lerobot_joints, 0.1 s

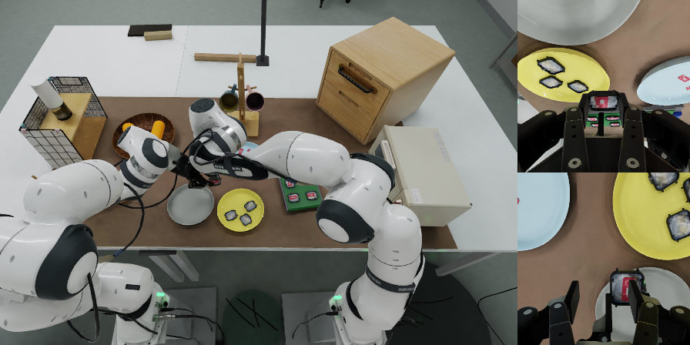R joints 48 23 1 -92 0 114 141, 418 130 129, 0 0 -100, -100 -2 0, 53. L joints -7 -16 -12 -150 -60 129 -66, 392 151 118, 1 -64 -76, 100 3 -1, 37. Camera -156 -12 1037, 53 -2 -85, -1 -100 2
{"right_j1.pos": 47.9, "right_j2.pos": 23.1, "right_j3.pos": 1.4, "right_j4.pos": -92.1, "right_j5.pos": 0.3, "right_j6.pos": 114.4, "right_j7.pos": 141.0, "right_grip.pos": 60, "left_j1.pos": -6.7, "left_j2.pos": -16.4, "left_j3.pos": -11.9, "left_j4.pos": -150.4, "left_j5.pos": -59.5, "left_j6.pos": 129.1, "left_j7.pos": -66.2, "left_grip.pos": 42}

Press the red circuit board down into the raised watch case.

{"right_j1.pos": 47.8, "right_j2.pos": 24.0, "right_j3.pos": 1.4, "right_j4.pos": -91.9, "right_j5.pos": 0.3, "right_j6.pos": 114.6, "right_j7.pos": 140.6, "right_grip.pos": 60, "left_j1.pos": -6.7, "left_j2.pos": -16.4, "left_j3.pos": -11.9, "left_j4.pos": -150.4, "left_j5.pos": -59.5, "left_j6.pos": 129.1, "left_j7.pos": -66.2, "left_grip.pos": 0}
